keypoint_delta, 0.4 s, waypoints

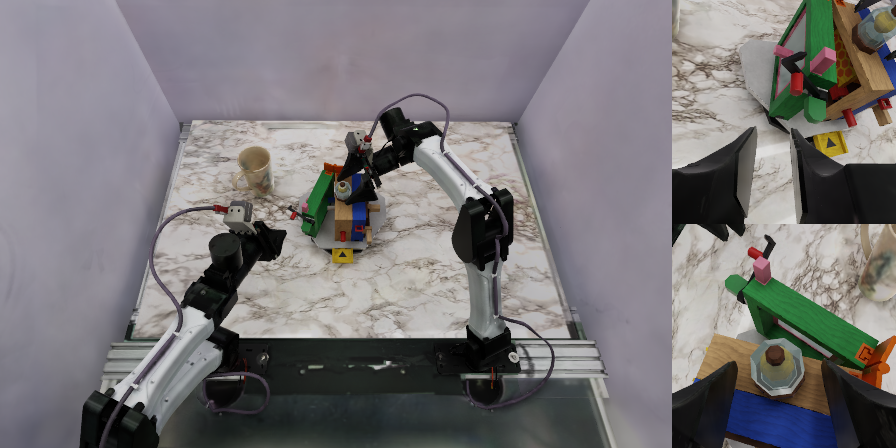R 27 761 537, -90 35 -25, -27 -1 96, 70. L -137 790 427, 37 25 90, 87 -42 -24, 27. Camera 951, 1 87 50, 100 -1 0

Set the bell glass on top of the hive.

R500499500499499501500501492 L500500500504498499496502501
